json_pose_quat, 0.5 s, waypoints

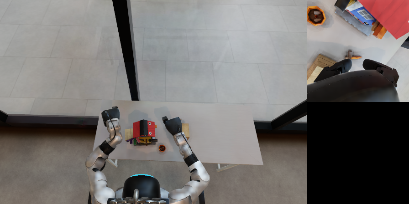R 387 -126 115, 31 20 -93, 72 59 37, 23, tips -20 73 128, -20 100 122, -51 43 53. L 374 152 198, -2 -4 -100, 100 6 -2, 92, tips 23 22 126, 24 125 126, 47 33 51. Camera 31 -30 1110, 45 -1 -89, 0 -100 2
{"right": {"position": [0.387, -0.126, 0.115], "rotation": [0.099, 0.426, 0.885, 0.160], "gripper": 0.023, "thumb": [-0.020, 0.073, 0.128], "index": [-0.020, 0.100, 0.122], "middle": [-0.051, 0.043, 0.053]}, "left": {"position": [0.374, 0.152, 0.198], "rotation": [0.008, 0.684, 0.729, -0.022], "gripper": 0.092, "thumb": [0.023, 0.022, 0.126], "index": [0.024, 0.125, 0.126], "middle": [0.047, 0.033, 0.051]}}

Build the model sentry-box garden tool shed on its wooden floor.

{"right": {"position": [0.404, -0.125, 0.033], "rotation": [0.121, 0.477, 0.870, -0.042], "gripper": 0.028, "thumb": [-0.020, 0.074, 0.128]}, "left": {"position": [0.373, 0.152, 0.198], "rotation": [0.008, 0.683, 0.730, -0.023], "gripper": 0.098}}
